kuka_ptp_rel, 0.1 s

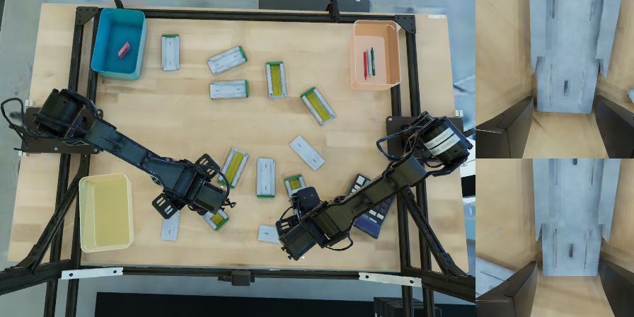R joints 41 119 75 -45 -1 112, -240 -178 15, -2 0 -100, 31 -95 -1, 46. L joints -25 116 72 -47 -1 20, -151 145 13, 2 2 -100, -71 71 0, 46. Camera -246 18 1004, 18 0 -98, 2 -100 1

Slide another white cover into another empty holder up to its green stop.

R: PTP_REL {A1 0.88, A2 0.61, A3 0.95, A4 -0.54, A5 0.35, A6 1.04}
R: GRIP(42.3)
L: PTP_REL {A1 0.27, A2 -1.34, A3 -1.92, A4 1.11, A5 0.01, A6 -0.03}
L: GRIP(42.6)
